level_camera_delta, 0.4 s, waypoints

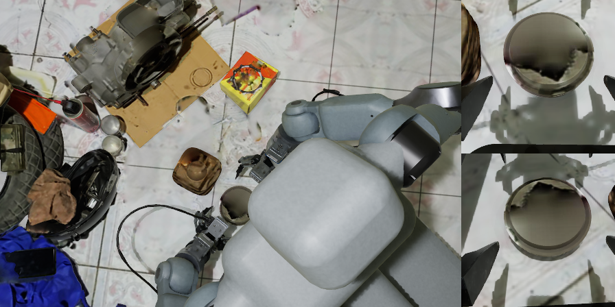R 55 1680 166, -42 74 -52, -78 -1 62, 100. L -10 1680 87, 41 74 53, 78 1 -62, 100. Camera 1739, 0 99 16, 100 0 0

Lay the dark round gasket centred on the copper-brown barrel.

R500449557502524494501 L502500498500500500501
